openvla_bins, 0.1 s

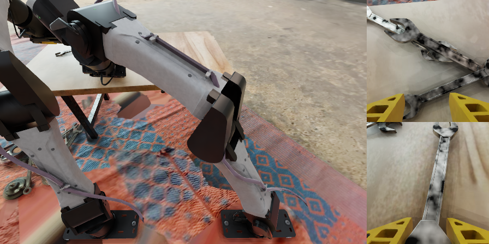R -214 -159 470, -24 -15 96, 97 -3 24, 30. L -399 -266 522, -3 -4 100, 100 0 3, 41. Camera 554, 1 -66 -75

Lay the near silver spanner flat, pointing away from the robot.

128 128 128 128 128 128 0 133 126 129 133 142 150 113
